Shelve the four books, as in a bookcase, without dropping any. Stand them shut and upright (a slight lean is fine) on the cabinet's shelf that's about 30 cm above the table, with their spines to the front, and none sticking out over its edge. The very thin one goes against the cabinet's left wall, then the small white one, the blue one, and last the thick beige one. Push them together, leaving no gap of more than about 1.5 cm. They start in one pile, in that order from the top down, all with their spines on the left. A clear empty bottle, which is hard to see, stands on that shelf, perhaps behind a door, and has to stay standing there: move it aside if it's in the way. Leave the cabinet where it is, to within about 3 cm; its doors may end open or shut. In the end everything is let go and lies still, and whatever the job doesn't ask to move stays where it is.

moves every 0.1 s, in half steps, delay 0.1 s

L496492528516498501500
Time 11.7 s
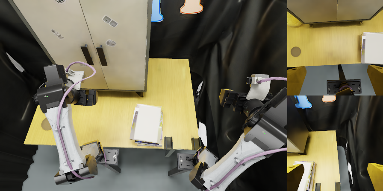C562 R590636326508553584600498492094 L438666334503587548600500494094

L493484558530496500500
L490476583544496502492
L491466595552494499492
L491454599556494499492
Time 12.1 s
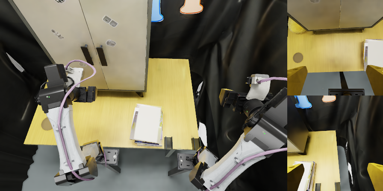C562 R590636326508553584600498492094 L436666341501582558600502495089

L493444599560494499500
L493442599562496499492
L495442596562496499494
L497444594564496499491
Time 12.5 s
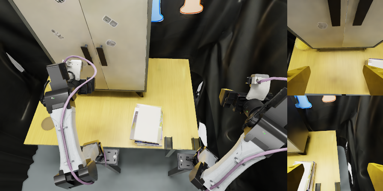C562 R590636326508553584600498492094 L434663354499566575600504499079

L499442594564498499494
L497440592566496500491
L495434590568496500494
L495440586564496501491
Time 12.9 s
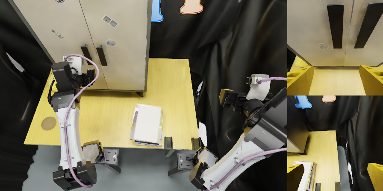C562 R590636326508553584600498492094 L434662367498546589600503500068

L494448580560496499494
L498470564544496498491
L498488544528496496494
L500494528518498497500
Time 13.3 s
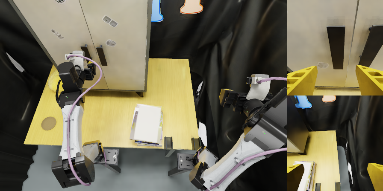C562 R590636326508553584600498492094 L434662378498527596600502501057

L499496520512498497500
L499502516508498498500
L501508514
L501510512502498498500
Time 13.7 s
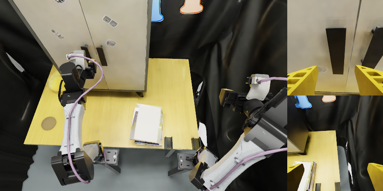C562 R590636326508553584600498492094 L434663381498523597600502501056

L501512512
L501510512
L501510510502500498500
L500506508
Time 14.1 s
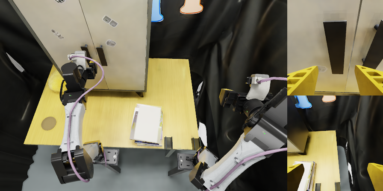C562 R590636326508553584600498492094 L435665382498524597600501501056

L498500506
L498498504
L498498504
L500498504
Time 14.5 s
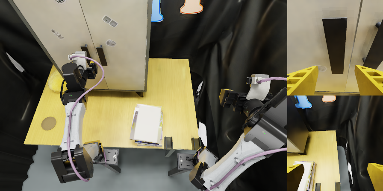C562 R590636326508553584600498492094 L435666382498525597600501501056

L500498504
L498498504
hold
hold
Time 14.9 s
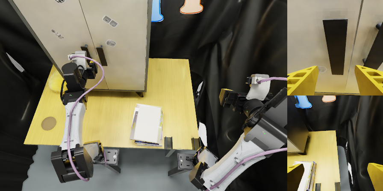C562 R590636326508553584600498492094 L435666383498524597600501502056

hold
hold
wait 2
L501504518
L502506536
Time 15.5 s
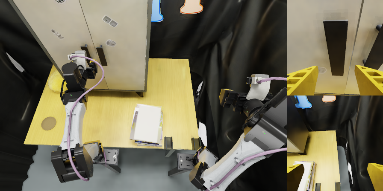C562 R590636326508553584600498492094 L435665383498523597600501502056

L501506548500500500495
L501494550504500500495
L498472542510498501494
L498458538512498503494
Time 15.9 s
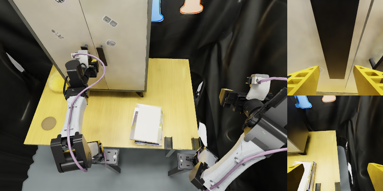C562 R590636326508553584600498492094 L435673390499529596600499501051

L499456524512498503494
L501460516510500501494
L500466508510500501494
L500468506508500502494
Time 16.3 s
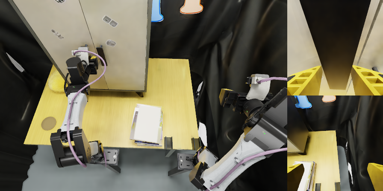C562 R590636326508553584600498492094 L435672393499527596600500502042

L500468506508500502494
L500472506506500502494
L500474504506500502494
L500484502504500502494
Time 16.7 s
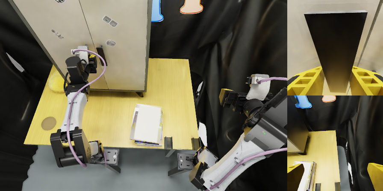C562 R590636326508553584600498492094 L435669393498524597600500502034

L500496502500500500494
L500500500500500500494
L498500500500500500494
L498500500500500500495
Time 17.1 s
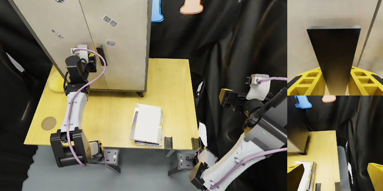C562 R590636326508553584600498492094 L435668394499523597600500501029

L498500500500500500495
L499502488498500500507
L499502476498502500500
L500506462496506500500
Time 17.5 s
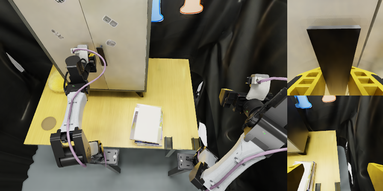C562 R590636326508553584600498492094 L435668394499523597600500501029

L503510448494508500500
L500512432494510498500
L500514424494512498500
L493514416496514498500
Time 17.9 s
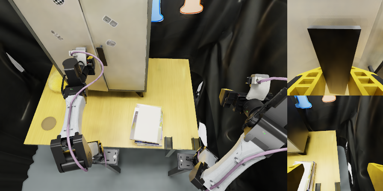C562 R590636326508553584600498492094 L434668388501524597600500499029

L491514414496514498500
L485512413498514498500
L483510415498514498500
L478508419500514500500
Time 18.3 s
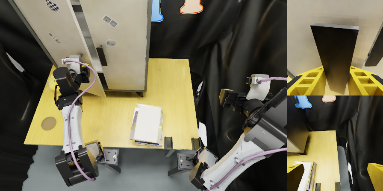C562 R590636326508553584600498492094 L429668377504524597600500496028

L474508423500514500500
L470506430502514500500
L468504434502512500500
L465504438502512502507
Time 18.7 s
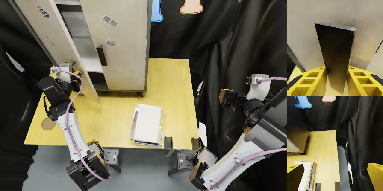C562 R590636326508553584600498492094 L421667366507524597600500493027

L461504442504512502500
L451506447502512504500
L445508453500512502507
L442508461498512502500
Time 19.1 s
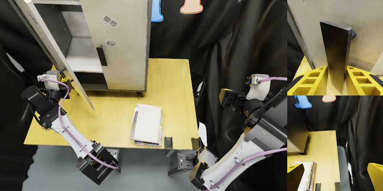C562 R590636326508553584600498492094 L411667358508522597600500492024

L436510465500510502500
L430510470500508502507
L428510474498506500500
L427510480498506500500
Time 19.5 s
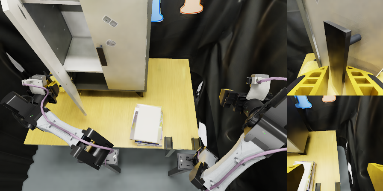C562 R590636326508553584600498492094 L399667353511521597599499489022

L431512482498506498507
L435510488500508498500
L435508492500510496500
L438508497500510496500
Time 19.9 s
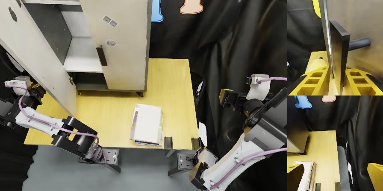C562 R590636326508553584600498492094 L384667352511523597599500489019

L442506501500510494500
L468506498502508494500
L478504499502508492500
L484504499504508492500
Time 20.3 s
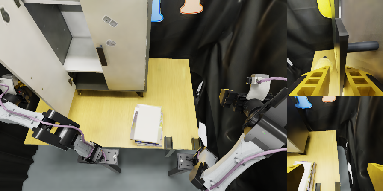C562 R590636326508553584600498492094 L372668353512525596599501487019

L482500501503508490500
L490502499505506490500
L494500498506506492500
L496500498506504494500
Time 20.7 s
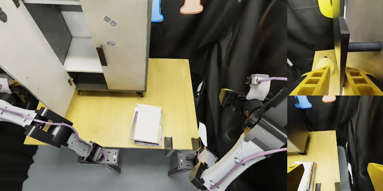C562 R590636326508553584600498492094 L368668354514525596599500485019

L492500498504504494500
L490500501504504496500
L488498501
L484498501
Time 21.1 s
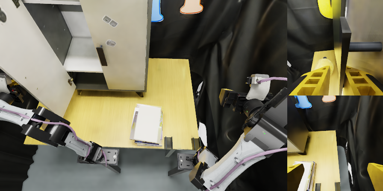C562 R590636326508553584600498492094 L367668355516524596599499484019

L484498501
L486498501
L488498499
L488498499
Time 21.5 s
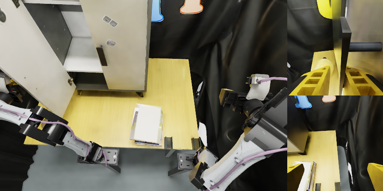C562 R590636326508553584600498492094 L366668355517524596598499482019

L488498499
L488498499
L488498499
L488498499
L488498499
L488498499
L488498499
L488498499
L488498499
L488498499
L487498479504494502500
L484498457504488502500
L476498431504480502500
L471498405502470504500
L476500389500462502500
L482500383496458504514
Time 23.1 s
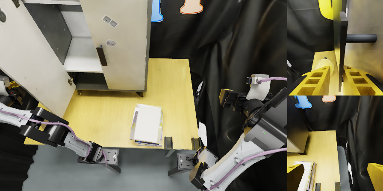C562 R590636326508553584600498492094 L366668351514522597599499486018

L511502401494464502500
L561508449496480496494
L586516491497494490487
L592522501498502492493
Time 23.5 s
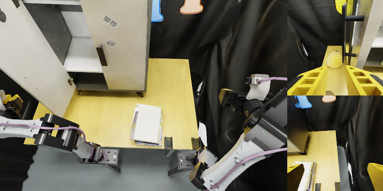C562 R590636326508553584600498492094 L366668335494525597600504506023

L590524501498506494500
L598532501498508494500
L603538510496516498505
L605538518494522500505
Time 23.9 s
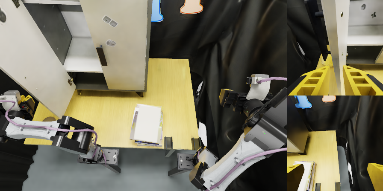C562 R590636326508553584600498492094 L378670336495526596600505504020

L601540522492526502500
L600548527492526500506
L600552529492528500506
L594550529492528500500
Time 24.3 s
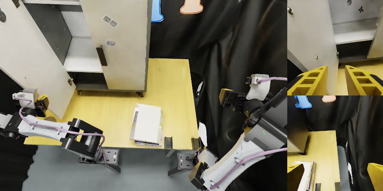C562 R590636326508553584600498492094 L391675341505530595599511491028

L569538518494520498500
L561532511496516496506
L556528507496514494506
L558528507498516494500
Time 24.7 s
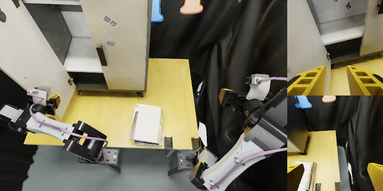C562 R590636326508553584600498492094 L400679345515533593597513480033

L554526505498514492500
L548524501498512492500
L542520500498510492500
L540518500498510492500
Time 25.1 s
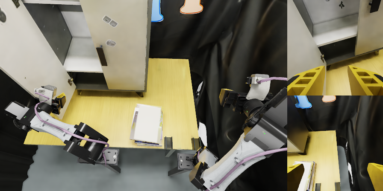C562 R590636326508553584600498492094 L405681347520534592596513474034

L540520498497508490500
L540522498497508490500
L540520498497508490500
L534516496497506490500
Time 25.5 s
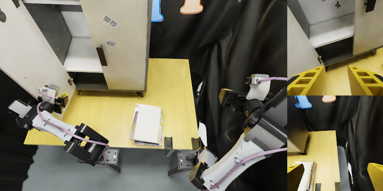C562 R590636326508553584600498492094 L408682348524534591595514470034

L528516492497504490500
L524516491497502490500
L524516491497502488500
L524514491497502490500
L524514491497504488500
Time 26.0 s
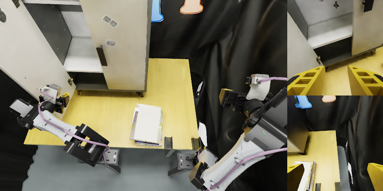C562 R590636326508553584600498492094 L409682348524535591594514469034

L522510493499502490500
L516506495500502492500
L512502497502502494500
L506496500
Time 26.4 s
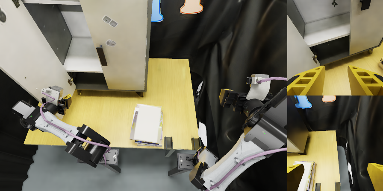C562 R590636326508553584600498492094 L411684347526535590594510469034

L504496502
L502496502
hold
hold
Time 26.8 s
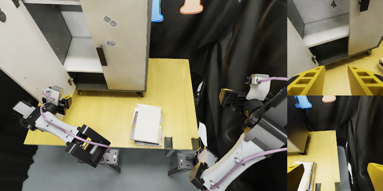C562 R590636326508553584600498492094 L412684347527534590594510468034

hold
hold
hold
L516526503488502493500
L532552508475506483500
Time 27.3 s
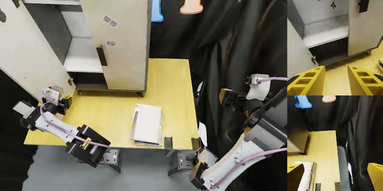C562 R590636326508553584600498492094 L412684348527534590594509468034

L534558506473504481500
L534574504465502480500
L534580502459500478500
L530572502463500482500
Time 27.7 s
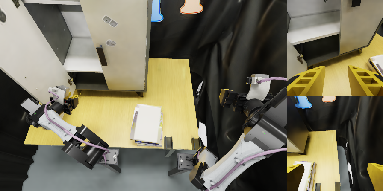C562 R590636326508553584600498492094 L419691349537539584592497462034

L532574502461502482500
L536576500461504482500
L534572502465504484500
L540574500463504482500
